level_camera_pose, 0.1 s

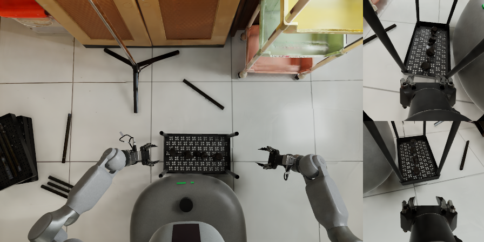R 352 1353 -36, -52 85 11, 21 0 98, 65. L -156 1380 -24, 54 84 8, 15 -1 -99, 70. Camera 1492, -2 99 10, 100 2 0
R588838241448585511521500598065 L461845244554584508515499401070

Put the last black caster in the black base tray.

R588838241448585511521500598066 L448839244554584507512501401070
